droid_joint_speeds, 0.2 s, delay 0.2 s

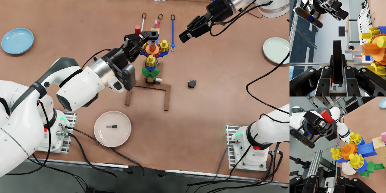R joints 29 -27 6 -127 62 98 -53, 218 -86 535, -43 74 -52, 80 5 -60, 31. L joints -13 -63 -63 -161 -29 199 63, 201 50 543, 77 -64 -1, -1 0 -100, 17. Camera -283 21 1153, 39 2 -92, 8 -100 1

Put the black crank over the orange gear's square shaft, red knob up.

[0.00, 0.00, 0.00, 0.00, 0.00, 0.00, 0.00, 0.66, 0.04, -0.10, -0.03, 0.04, -0.02, -0.19, -0.01, 1.00]
